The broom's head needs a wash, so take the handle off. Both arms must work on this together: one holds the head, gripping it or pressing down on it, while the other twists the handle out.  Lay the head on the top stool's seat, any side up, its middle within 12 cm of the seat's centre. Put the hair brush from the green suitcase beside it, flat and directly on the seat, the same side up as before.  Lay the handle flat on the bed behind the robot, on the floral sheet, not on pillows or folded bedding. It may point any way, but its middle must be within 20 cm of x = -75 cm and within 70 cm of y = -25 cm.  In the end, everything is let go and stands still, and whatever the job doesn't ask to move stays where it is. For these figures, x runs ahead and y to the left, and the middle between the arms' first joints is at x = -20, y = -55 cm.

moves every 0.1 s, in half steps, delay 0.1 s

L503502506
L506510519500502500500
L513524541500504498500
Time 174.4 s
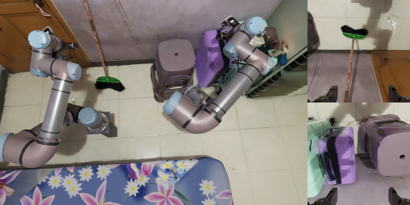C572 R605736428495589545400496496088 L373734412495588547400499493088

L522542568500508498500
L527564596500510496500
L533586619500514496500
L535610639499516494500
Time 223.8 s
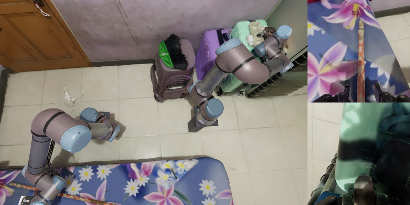C572 R712790434540591511474500596032 L323811205454588509518500598044

R496504500
R496504500
R496492498
R494480497
R493468495
R493456493
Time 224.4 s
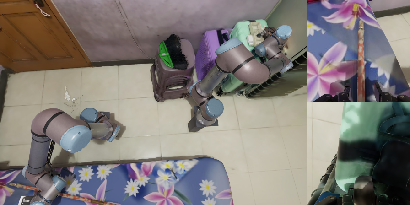C572 R712789434539591510474500596032 L323811205454588509518500598044

R495448492
R497448490
R497458492
R495458490
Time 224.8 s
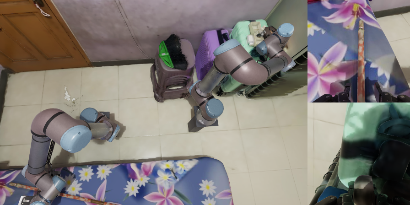C572 R711784433539591511474500596032 L323811205454588509518500598044

R491460489
R488458485
R484454484
R484454482
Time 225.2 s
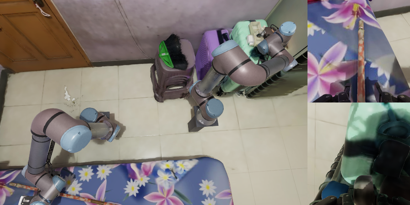C572 R710779431539591510474500596032 L323811205454588509518500598044

R482452482
R486462485
R484462484
R484464484
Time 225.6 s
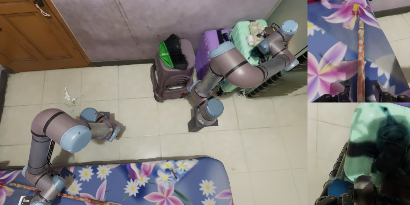C572 R708775429539591510474500596032 L323811205454588509518500598044

R482462482
R480460480
R480458478
R478456478
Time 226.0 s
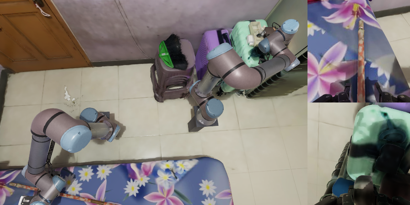C572 R706770427539591511474500596032 L323811205454588509518500598044

R482466482
R487474487
R493484493
R496490496
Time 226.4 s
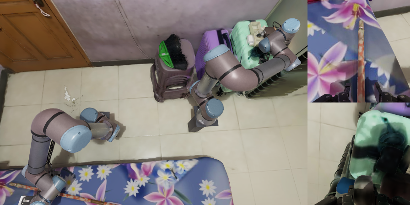C572 R704767425539591511474500596032 L323811205454588509518500598044

R498494498
R498494500
R500496500
R500496500
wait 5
R487502511500494500490
R454510539500482502490
R400524583498460502490
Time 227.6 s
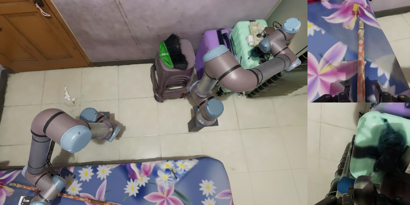C572 R704766425539591511472500596032 L323811205454588509518500598044

R331540627498436502490
R258556663496412502490
R289548636498424502490
R236556641498408502490
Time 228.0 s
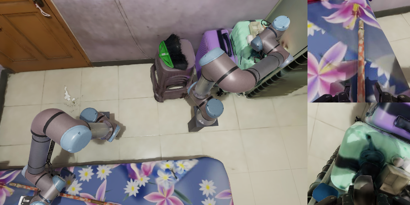C572 R680771443533592522444500583032 L323811205454588509518500598044

R299542598498432502490
R237552601498414502490
R297542572498434502490
R226552572500412502490
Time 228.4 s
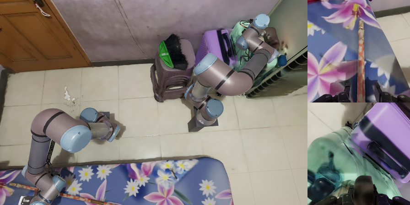C572 R656776454525592529423500564032 L323811205454588509518500598044

R286542549500432500490
R221552541500412500490
R284540526500432500490
R227550510500414500490
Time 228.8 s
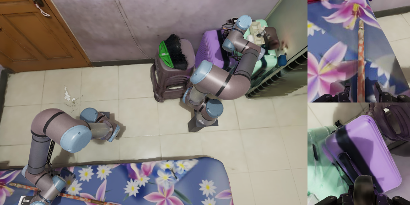C572 R623782461513592536405500533032 L323811205454588509518500598044

R293538500500434500490
R249546483502420500490
R228550461504412500490
R279540464502428500490
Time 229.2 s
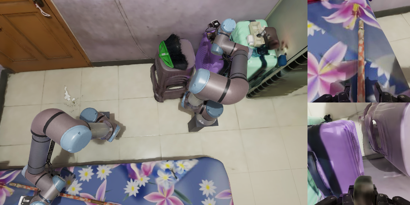C572 R598786461502592539400500505032 L323811205454588509518500598044

R277540448502428500490
R307536443502436500490
R341530447502448502490
R389522460502462502490
